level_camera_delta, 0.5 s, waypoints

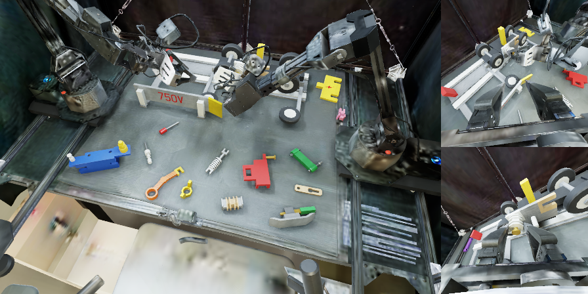R 54 597 746, 13 23 96, 84 49 -23, 33. L -96 527 657, 71 57 41, 50 0 -87, 46. Camera 708, -1 81 59, 100 1 0

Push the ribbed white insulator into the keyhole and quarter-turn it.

R497498504491500459487 L500500500500500500499
